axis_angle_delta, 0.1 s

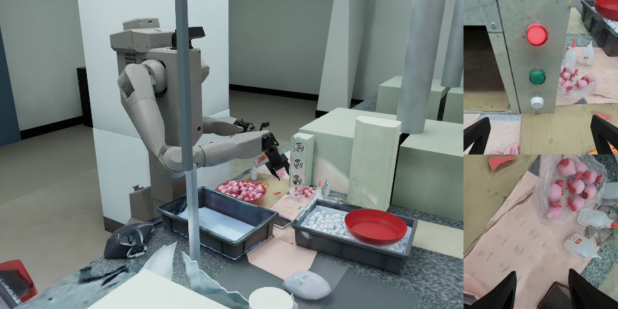R 563 149 153, 26 38 -89, 65 61 45, 47. L 375 391 197, 94 -2 -35, -2 -100 1, 89. Camera 1346 -1466 909, -52 78 -34, 83 55 0

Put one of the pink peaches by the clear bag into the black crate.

right position: 2.3 4.5 -0.3; rotation: -0.64 -0.03 0.77 15.2; gripper: 4.8
left rotation: 0.20 0.80 -0.56 0.4
